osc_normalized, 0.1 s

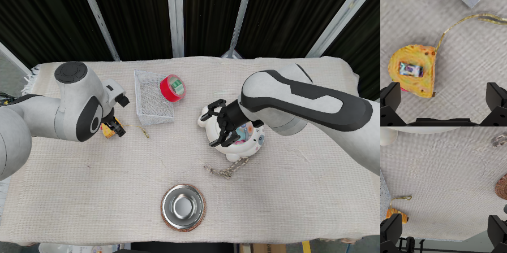R 498 -21 143, -27 67 -70, -93 -37 0, 85. L 508 314 100, 2 5 -100, -61 -79 -5, 85. Camera 224 6 850, 38 4 -93, 9 -100 -1

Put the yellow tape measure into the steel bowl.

[0.000, 0.000, 0.000, 0.000, 0.000, 0.000, -0.99, 0.018, 0.020, 0.000, -0.004, 0.007, -0.023, -1.00]
